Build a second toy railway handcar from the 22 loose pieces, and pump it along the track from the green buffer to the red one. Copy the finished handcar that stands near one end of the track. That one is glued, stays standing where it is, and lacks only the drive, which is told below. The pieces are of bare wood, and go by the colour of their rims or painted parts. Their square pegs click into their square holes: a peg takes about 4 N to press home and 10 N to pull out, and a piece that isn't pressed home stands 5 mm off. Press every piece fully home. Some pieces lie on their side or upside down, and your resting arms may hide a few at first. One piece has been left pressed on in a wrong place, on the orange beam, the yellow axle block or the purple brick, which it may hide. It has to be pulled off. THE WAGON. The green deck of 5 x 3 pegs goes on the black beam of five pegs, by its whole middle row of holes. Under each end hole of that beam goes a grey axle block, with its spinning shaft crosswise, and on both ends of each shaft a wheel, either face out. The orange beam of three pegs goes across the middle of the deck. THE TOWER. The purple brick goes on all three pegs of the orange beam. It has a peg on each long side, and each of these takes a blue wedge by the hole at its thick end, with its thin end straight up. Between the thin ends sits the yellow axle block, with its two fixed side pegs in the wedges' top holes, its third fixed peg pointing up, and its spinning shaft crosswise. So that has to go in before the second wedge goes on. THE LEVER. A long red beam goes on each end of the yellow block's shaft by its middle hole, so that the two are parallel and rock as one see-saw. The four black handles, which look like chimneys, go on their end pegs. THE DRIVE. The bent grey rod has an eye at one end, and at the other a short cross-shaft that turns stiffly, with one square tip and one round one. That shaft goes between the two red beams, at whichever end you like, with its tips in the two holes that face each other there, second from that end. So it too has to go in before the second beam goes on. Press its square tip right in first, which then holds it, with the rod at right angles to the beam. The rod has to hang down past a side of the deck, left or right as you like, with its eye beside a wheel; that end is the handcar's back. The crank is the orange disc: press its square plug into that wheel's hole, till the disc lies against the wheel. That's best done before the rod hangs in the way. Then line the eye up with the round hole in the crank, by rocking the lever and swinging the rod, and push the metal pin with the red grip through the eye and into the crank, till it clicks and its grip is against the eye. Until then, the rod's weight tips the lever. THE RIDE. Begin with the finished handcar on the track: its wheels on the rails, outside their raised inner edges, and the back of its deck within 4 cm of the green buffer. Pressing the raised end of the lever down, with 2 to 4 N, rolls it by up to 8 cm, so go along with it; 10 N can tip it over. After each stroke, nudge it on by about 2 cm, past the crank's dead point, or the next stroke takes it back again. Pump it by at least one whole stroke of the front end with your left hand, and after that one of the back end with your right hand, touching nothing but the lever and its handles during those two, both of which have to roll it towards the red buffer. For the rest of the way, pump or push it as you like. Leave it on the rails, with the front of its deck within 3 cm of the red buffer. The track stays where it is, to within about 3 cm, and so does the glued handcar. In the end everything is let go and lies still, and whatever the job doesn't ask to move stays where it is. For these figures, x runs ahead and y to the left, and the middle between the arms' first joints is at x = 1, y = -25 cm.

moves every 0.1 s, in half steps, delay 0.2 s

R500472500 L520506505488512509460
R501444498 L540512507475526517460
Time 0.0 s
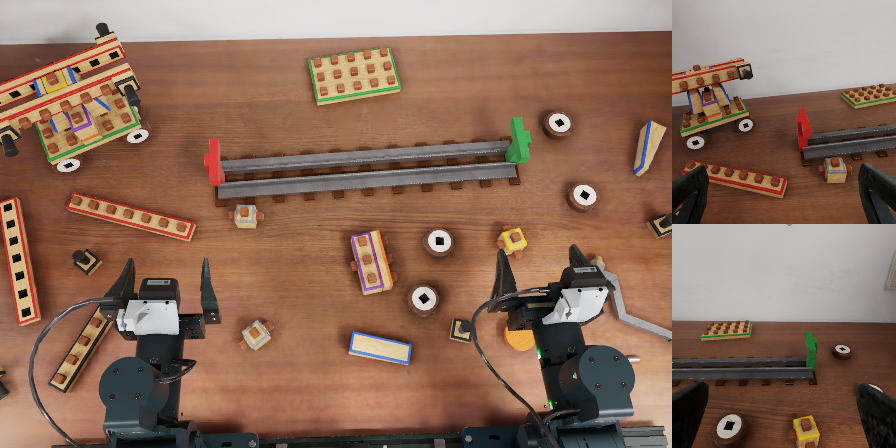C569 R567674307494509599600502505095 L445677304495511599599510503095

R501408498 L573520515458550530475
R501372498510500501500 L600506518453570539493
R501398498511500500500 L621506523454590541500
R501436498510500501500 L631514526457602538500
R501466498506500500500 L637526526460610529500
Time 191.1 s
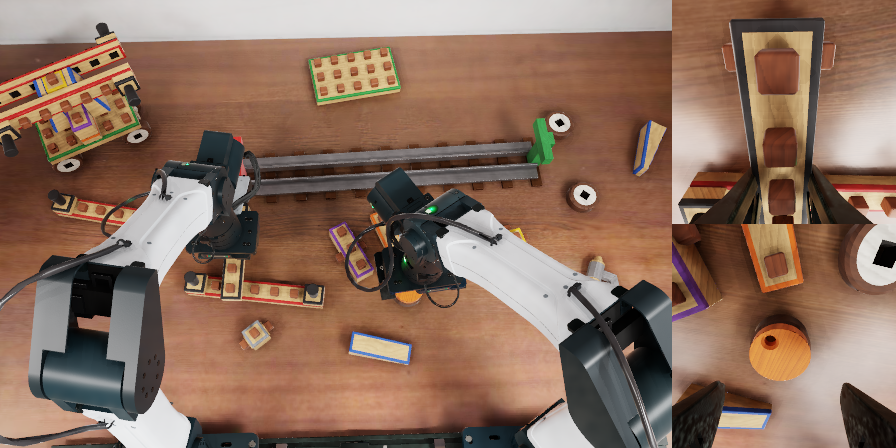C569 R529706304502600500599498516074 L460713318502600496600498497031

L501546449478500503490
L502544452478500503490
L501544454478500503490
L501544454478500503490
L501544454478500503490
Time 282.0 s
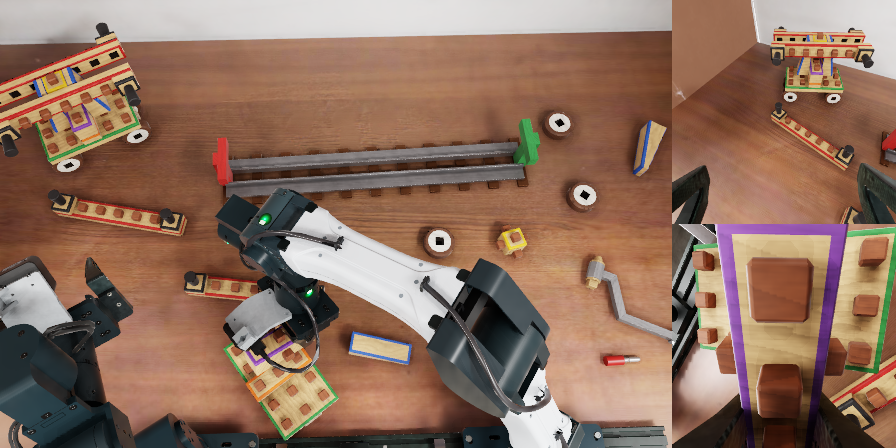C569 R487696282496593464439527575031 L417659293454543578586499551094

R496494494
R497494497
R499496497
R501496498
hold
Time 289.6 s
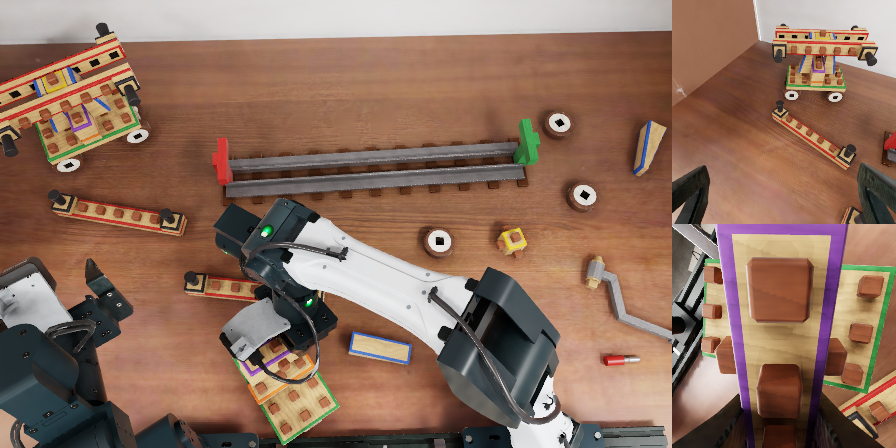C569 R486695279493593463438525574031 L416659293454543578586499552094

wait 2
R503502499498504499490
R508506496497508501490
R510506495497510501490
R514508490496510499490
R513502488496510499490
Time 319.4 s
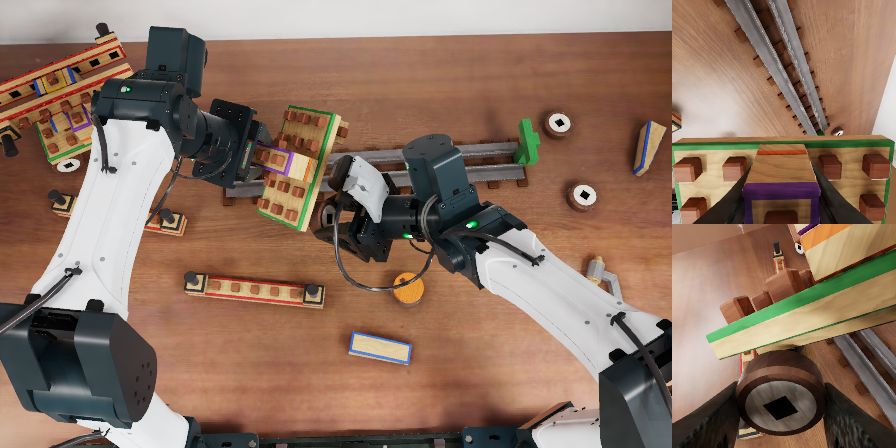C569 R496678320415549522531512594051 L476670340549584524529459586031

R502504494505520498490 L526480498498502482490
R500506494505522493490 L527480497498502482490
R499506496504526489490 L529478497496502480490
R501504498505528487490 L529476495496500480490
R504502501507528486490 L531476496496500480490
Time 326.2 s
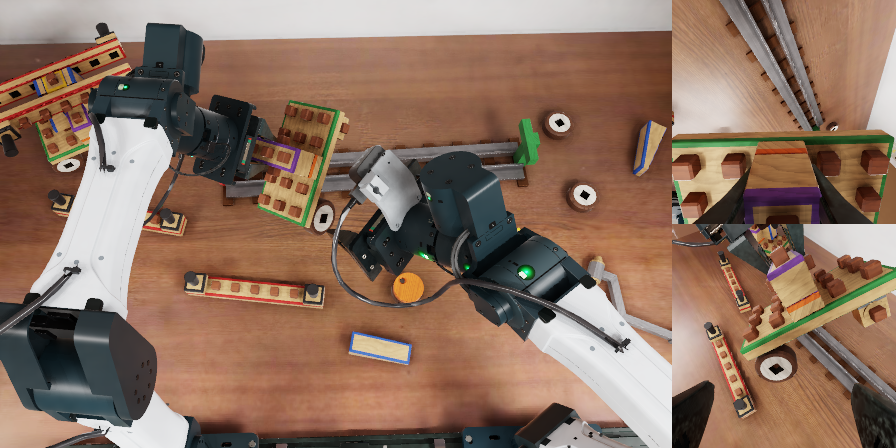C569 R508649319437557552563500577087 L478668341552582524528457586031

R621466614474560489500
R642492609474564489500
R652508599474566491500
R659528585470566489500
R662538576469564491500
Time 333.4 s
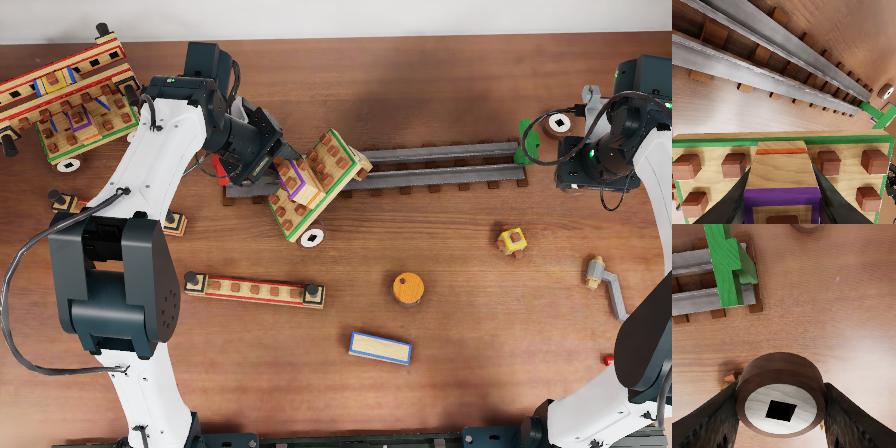C569 R583686341504595532600494503051 L485693345561579504566446553031

R332422459567406483490 L517442489518508491490
R338434443567406483490 L511450498515506493490
R343444435569408484490 L510462497511504493490
R350462425573410485490 L510466497510504495490
R357476418575412486490 L510466497510504495490
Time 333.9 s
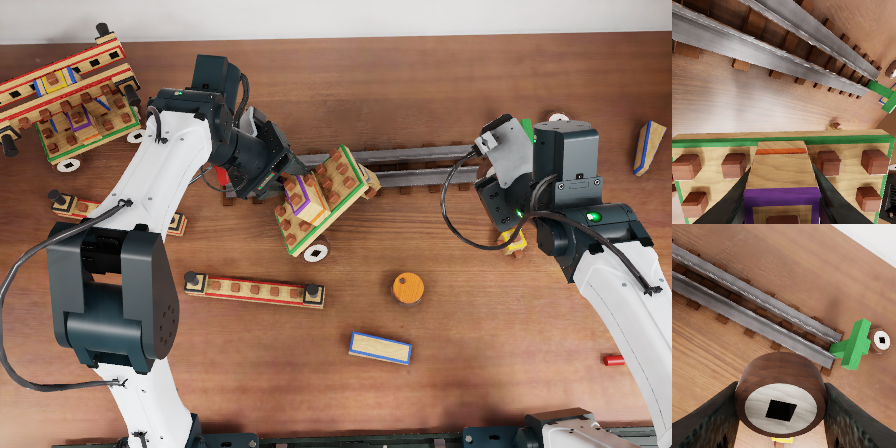C569 R550676334482570569579469552051 L487691341563578504567444549031

R385508424566424487490 L509468499510504495490
R406530435560434487490 L506476500508504496490
R435542475542454489490 L502490501
R449546508524468491490
R460538529509480493490
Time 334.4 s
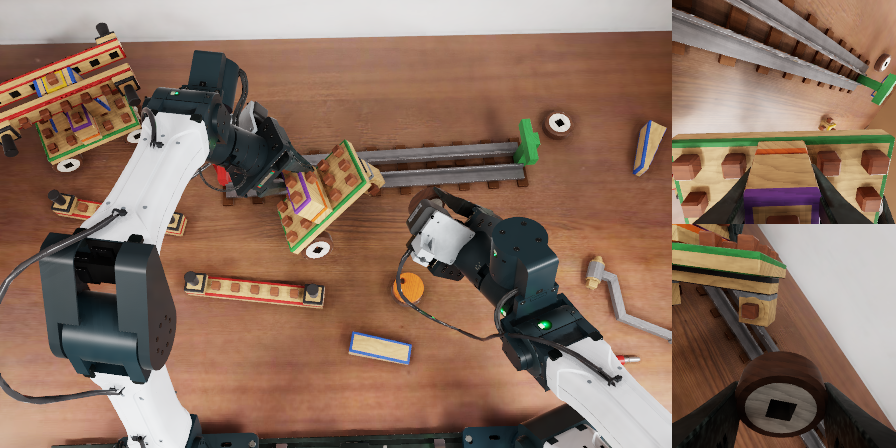C569 R529679324450534579549436559051 L488686341565576507566440544031

R467524533503486497490
R477498524504490501490
R481474519507492505490
R483456517511494506490
R485452520513496506490
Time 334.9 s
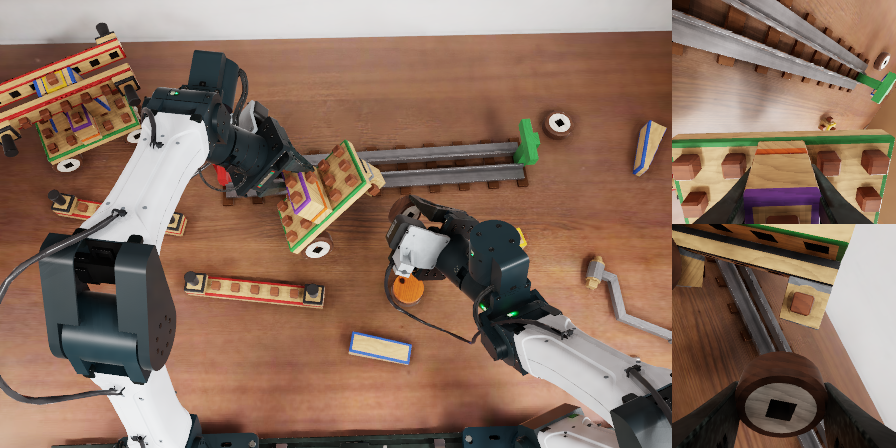C569 R525690326445538575541434563051 L488686341565576507566440544031

R486452521512498508490
R487454519510498508490
R489466513506498506490
R494480506
R497490501
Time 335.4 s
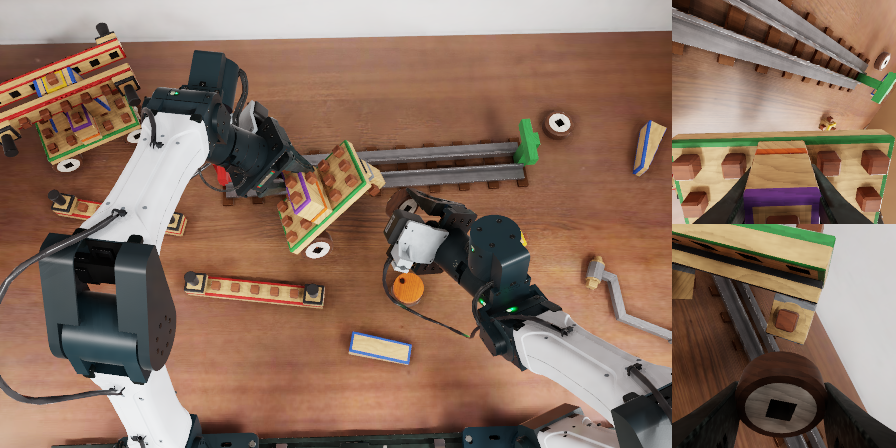C569 R524686329444534576541432561051 L488686341565576506566440544031

R500494500
R500496500
R500496500
R500494500
R500496500
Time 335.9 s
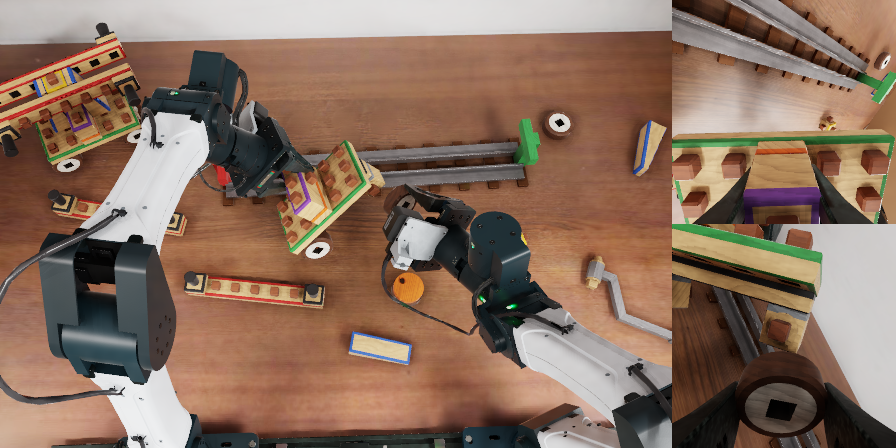C569 R523685329443533575541433561051 L488686341565576506566440544031

R500494500
R500496500
R500496500
hold
hold
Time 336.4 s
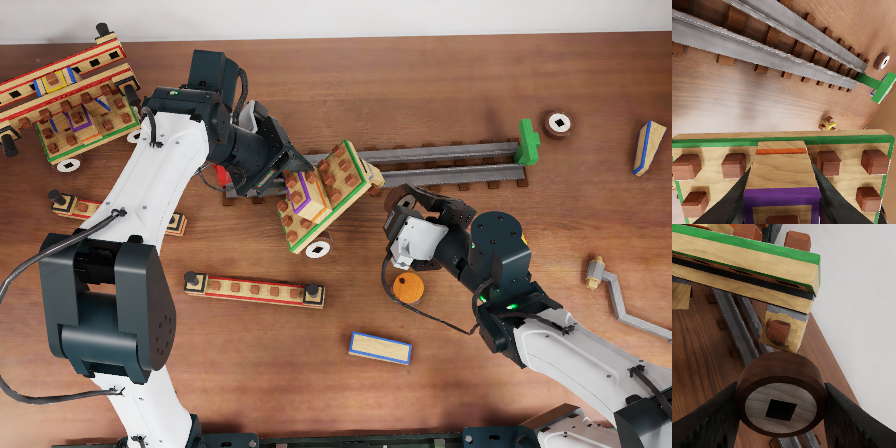C569 R523685329443533575542433561051 L488686341565576507566440544031

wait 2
R492498504501502504490
R487496506499502508490
R484496509499504510490
R481506506495504509490
R483514505493504508490
R487516506494504506490
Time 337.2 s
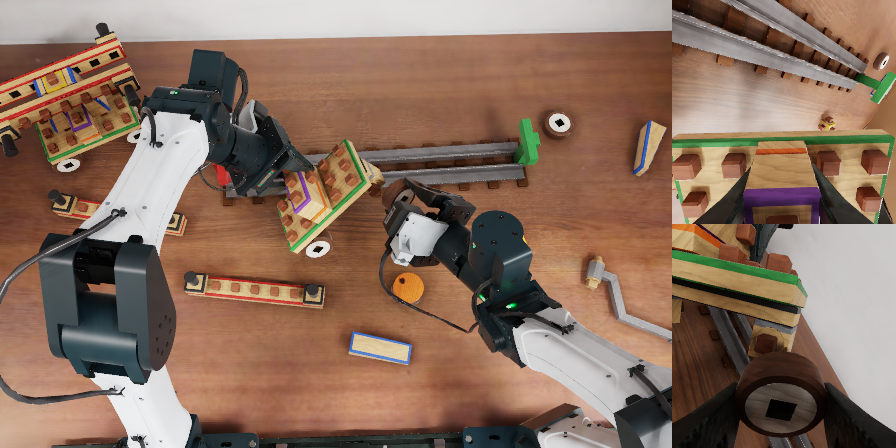C569 R521681330442528576546434559051 L488686341565576507566440544031

R486514504494502504490
R485514501
R483514500
R483514500
R485516501
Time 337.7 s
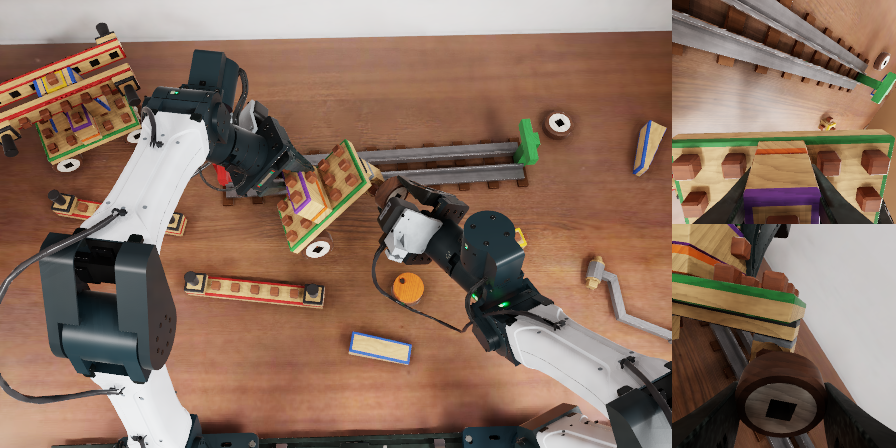C569 R519681330442527577549436560051 L488686341565576506566440544031

R485514501
R489516500
R491516501
R496518501
R496518501
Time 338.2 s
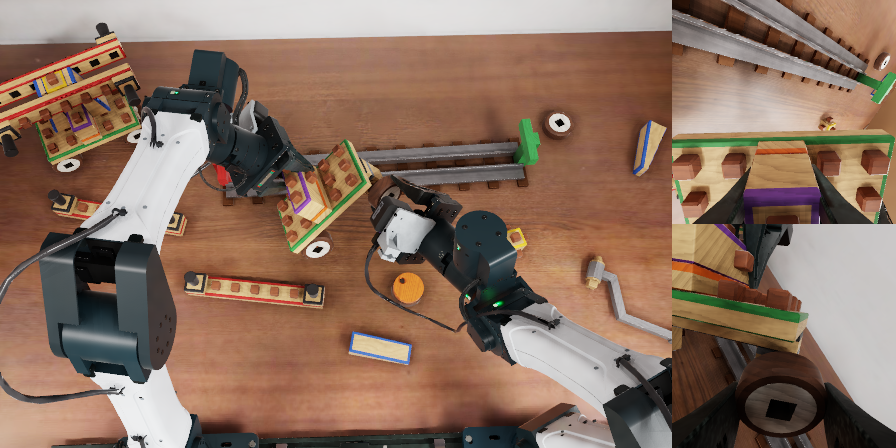C569 R517680330442526577549436559051 L488686341565576506567440544031

R496518501
R496518501
R496514501
R498508499
hold
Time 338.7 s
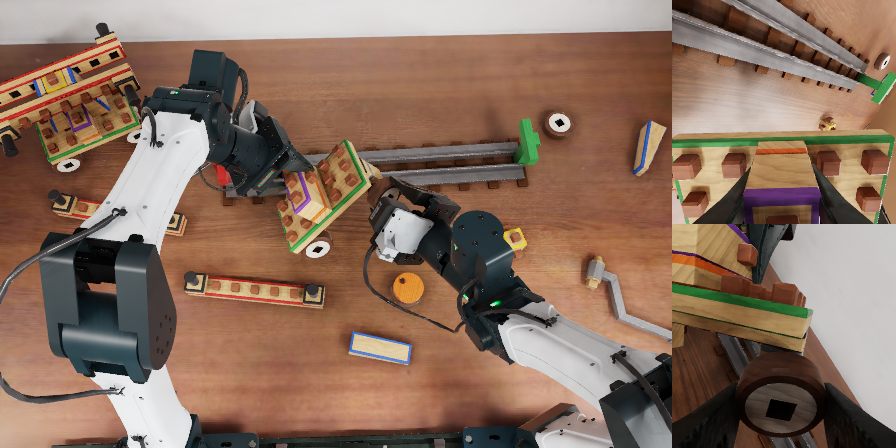C569 R517682330442528576549437560051 L488686341565576506567440544031

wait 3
R498502499
R496502501
R491502501
R489500502
R489498502
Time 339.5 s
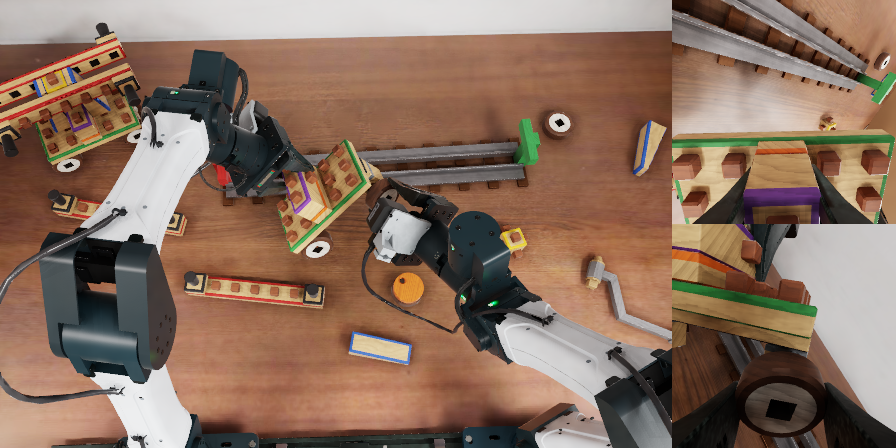C569 R516683330442529576548437561051 L488686341565576506567440544031

R491496501
R489496500
R487496500
R487496500
R486496497
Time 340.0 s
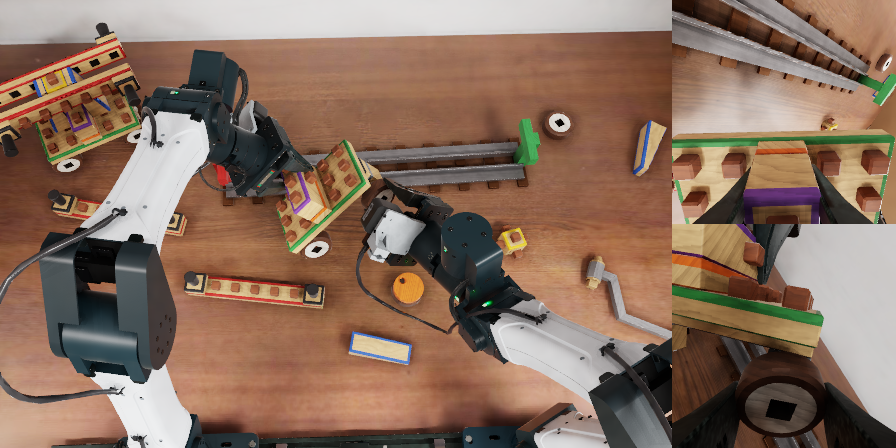C569 R515683331443529577549437560051 L488687341564577507567440544031

R486494497 L503498499
R488494498 L503498499
R488494498 L503498499
R489494496 L503498497
R489494496 L505498498
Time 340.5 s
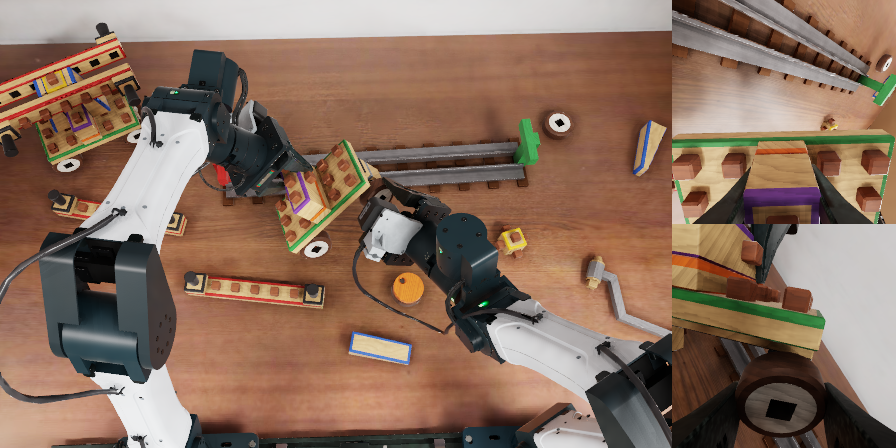C569 R514683331445529578550436559051 L487687342564577507567440544031

R489494496 L505498498
R489494496 L505498498
R491494497 L505498498
R491494497 L505498498
R491494497 L505498498
R491496497 L505498498
R491496495 L505498498
R493496495 L505498498
R494498498504504501490 L508496496499502497490
R497500501506512500490 L513494494499504496490
R499502502507518498490 L513494494500504494490
R502502501508522496490 L518494491498506493490
R504502499504524495490 L518494489498506493490
R504504499501528492490 L520492490498506493490
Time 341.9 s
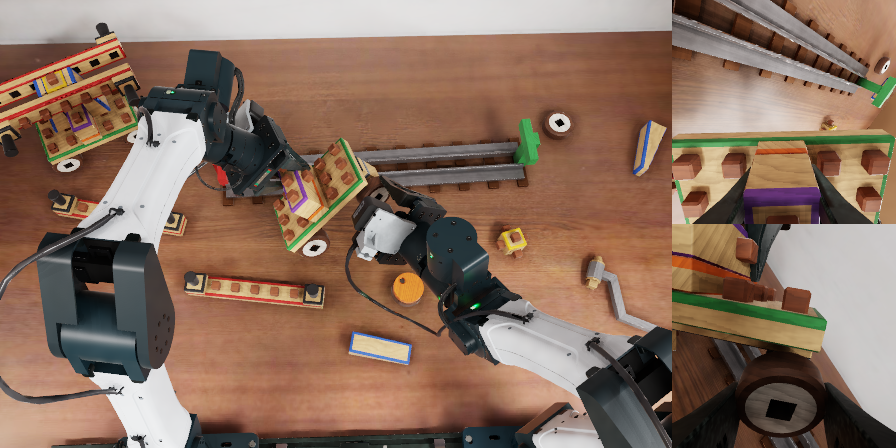C569 R513683332451527583553434553051 L487687342564576507566440545031

R504504501497528490490 L521492488498508493490
R503502503495530490490 L523492489500508494490
R504504506496526492490 L537482479500514483490
R506504508498524495490 L548474470498518476490
R506506508498516495490 L554472468498518474490
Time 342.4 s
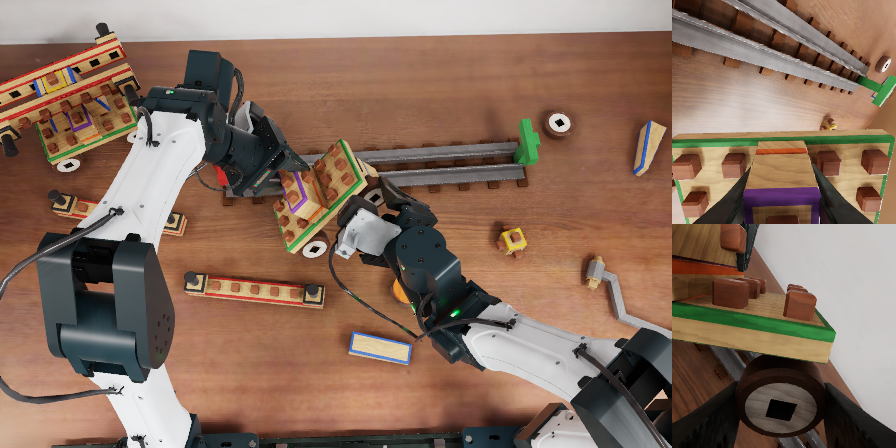C569 R513683332468531590556430544051 L487687341564576507566440545031

R506508508499508497490 L559466465500522470490
R506510508 L563462460499524468490
R504514506498498499490 L564460457497524465490
R504514508 L569456454496524463490
R504514506 L570456452496524463490
